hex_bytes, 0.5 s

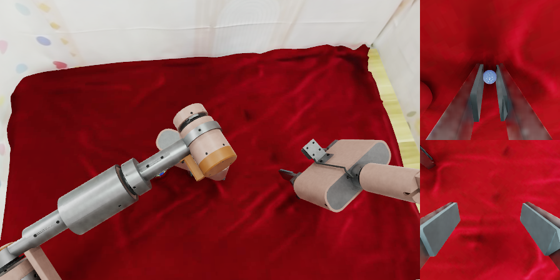R 195 582 184, -31 87 39, 77 -1 64, 67. L -19 683 194, 0 100 0, 94 0 -34, 12. Camera 695, 2 93 38, 100 -2 0

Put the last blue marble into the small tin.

80080080080080080021C7BD6C36657FE80580BE5A
